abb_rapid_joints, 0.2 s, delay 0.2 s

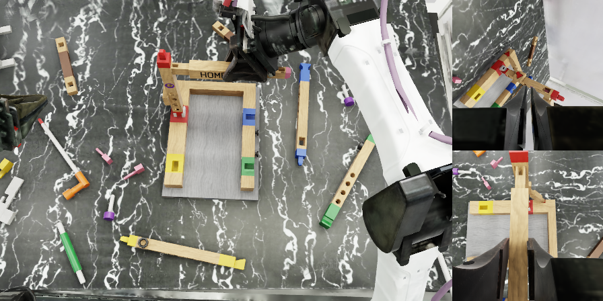R joints 21 124 125 -62 -53 -53, 417 -24 229, -1 84 -53, 100 -2 -4, 20. L joints 5 60 55 -30 10 -80, 329 269 256, 81 -10 -57, 56 -13 82, 0. Camera 61 -27 803, 34 0 -94, 4 -100 2
T_ROB_R: MoveAbsJ [21.2,124.4,125.3,-62.4,-52.6,-52.6], vmax, fine, tool0;
T_ROB_R: g_MoveTo 19.9;
T_ROB_L: MoveAbsJ [5.4,60.2,55.2,-30.3,10.2,-80.1], vmax, fine, tool0;
T_ROB_L: g_MoveTo 0.0;

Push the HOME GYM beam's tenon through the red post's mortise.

T_ROB_R: MoveAbsJ [24.2,125.5,125.6,-57.6,-52.7,-50.1], vmax, fine, tool0;
T_ROB_R: g_MoveTo 7.5;
